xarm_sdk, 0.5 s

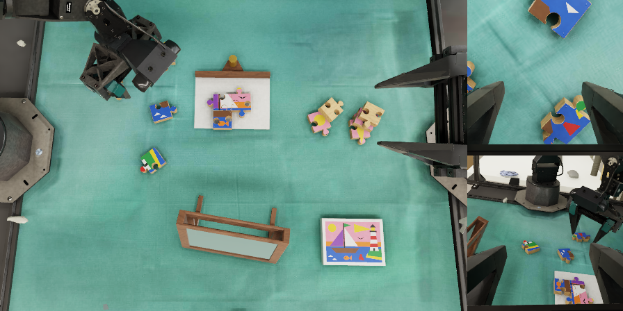R -3 -177 269, -2 100 -5, 99 3 16, 65. L 130 197 50, -16 -9 -98, -82 56 8, 60. Camera -133 8 664, 19 1 -98, 1 -100 0
right.set_servo_cartesian([-2.6, -176.8, 268.7, 105.7, -80.3, 165.6])
right.set_gripper_position(850)
left.set_servo_cartesian([130.0, 196.6, 49.6, 175.1, -9.4, -123.3])
left.set_gripper_position(787)

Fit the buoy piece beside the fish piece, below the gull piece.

right.set_servo_cartesian([-2.5, -176.7, 268.6, 105.8, -80.3, 165.4])
left.set_servo_cartesian([136.5, 230.5, 46.9, 175.2, -16.2, -143.6])
left.set_gripper_position(788)
